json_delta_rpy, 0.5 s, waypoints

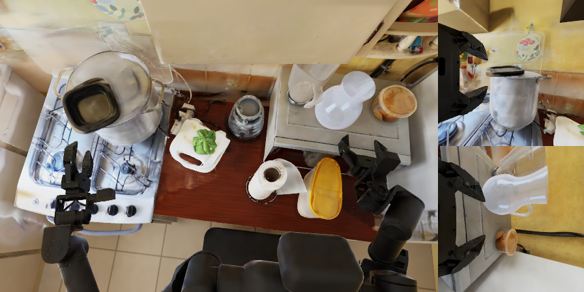R 501 -252 334, 92 -8 -37, -9 -99 -3, 93. L 355 703 330, 97 20 -12, -11 -8 -99, 77. Camera 123 197 1244, 29 4 -96, 12 -99 0

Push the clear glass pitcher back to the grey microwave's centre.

{"right": {"position": {"x": 36.6, "y": 95.2, "z": -20.4}, "rotation": {"roll": -2.6, "pitch": -3.9, "yaw": -10.2}, "grip": 0.97}, "left": {"position": {"x": -0.2, "y": 0.2, "z": -0.2}, "grip": 0.80}}
